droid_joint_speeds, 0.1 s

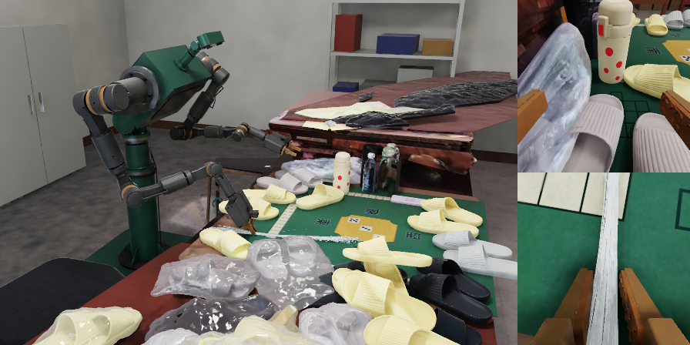R joints 148 -103 43 83 -18 -76 -141, 419 -136 16, 50 9 -86, 18 -98 0, 15. L joints -100 -93 106 -133 31 30 -21, 422 430 162, 94 1 -34, 1 -100 0, 72. Camera 1007 -1675 853, -32 88 -34, 94 35 0

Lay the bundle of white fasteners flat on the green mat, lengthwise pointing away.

[0.04, -0.03, 0.01, 0.18, 0.01, -0.24, -0.08, 0.82, 0.00, 0.00, 0.00, 0.00, 0.00, 0.00, 0.00, 0.00]
